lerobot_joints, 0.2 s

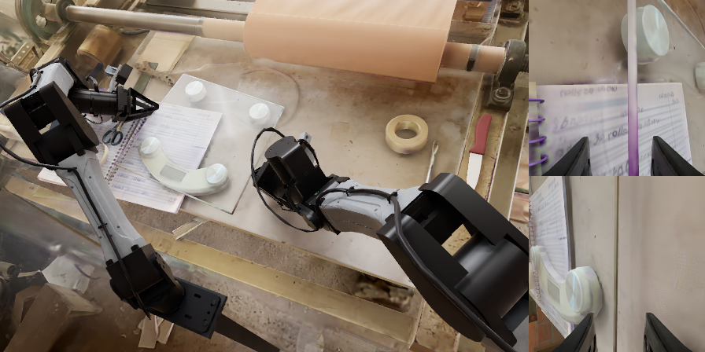R joints 60 134 87 14 -7 74, 284 228 43, 30 79 -54, 0 -57 -82, 31. L joints 50 148 129 -81 50 47, 399 587 58, 51 -59 -62, -7 -75 66, 38. Camera -34 -70 695, 41 38 -83, 36 -90 -23
{"right_j1.pos": 60.4, "right_j2.pos": 134.3, "right_j3.pos": 87.4, "right_j4.pos": 13.8, "right_j5.pos": -7.4, "right_j6.pos": 73.5, "right_grip.pos": 32, "left_j1.pos": 49.6, "left_j2.pos": 148.5, "left_j3.pos": 129.2, "left_j4.pos": -81.4, "left_j5.pos": 50.5, "left_j6.pos": 46.7, "left_grip.pos": 39}

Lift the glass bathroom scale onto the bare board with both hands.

{"right_j1.pos": 61.9, "right_j2.pos": 138.1, "right_j3.pos": 88.6, "right_j4.pos": 22.6, "right_j5.pos": -3.6, "right_j6.pos": 80.8, "right_grip.pos": 31, "left_j1.pos": 49.6, "left_j2.pos": 148.5, "left_j3.pos": 129.2, "left_j4.pos": -81.4, "left_j5.pos": 50.5, "left_j6.pos": 46.7, "left_grip.pos": 39}
